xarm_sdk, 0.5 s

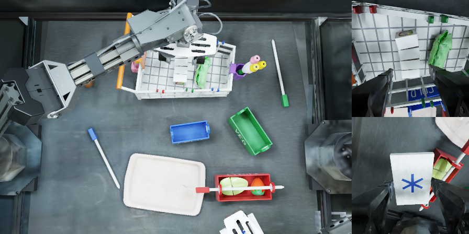R -178 -160 151, 0 0 -100, 89 46 0, 52. L 250 -22 121, 0 -1 -100, -9 -100 1, 53. Camera 0 1 862, 14 -1 -99, 0 -100 1
right.set_servo_cartesian([-178.4, -160.3, 150.9, -179.7, -0.1, 117.2])
right.set_gripper_position(719)
left.set_servo_cartesian([249.5, -22.5, 121.1, 179.6, -0.1, -5.2])
left.set_gripper_position(738)

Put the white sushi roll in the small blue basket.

right.set_servo_cartesian([-178.2, -160.5, 151.0, -179.7, -0.1, 117.2])
right.set_gripper_position(536)
left.set_servo_cartesian([243.4, -23.6, 74.3, 180.8, 0.4, -3.9])
left.set_gripper_position(743)
